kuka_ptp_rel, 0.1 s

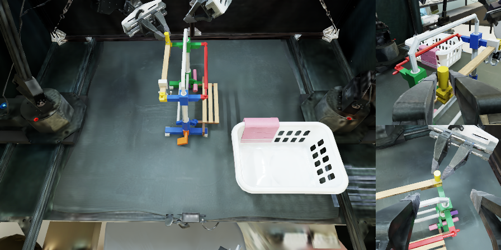R joints -20 -7 9 6 36 -8, 146 1 316, 20 77 -61, 97 -24 0, 59. L joints 54 21 16 -85 97 129, 161 78 231, -73 -68 1, -68 73 -5, 12. Camera -399 -5 674, 50 2 -87, 1 -100 -2

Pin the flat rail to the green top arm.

R: GRIP(59.6)
L: PTP_REL {A1 -0.01, A2 0.02, A3 -0.01, A4 0.01, A5 0.00, A6 0.07}
L: GRIP(0.0)
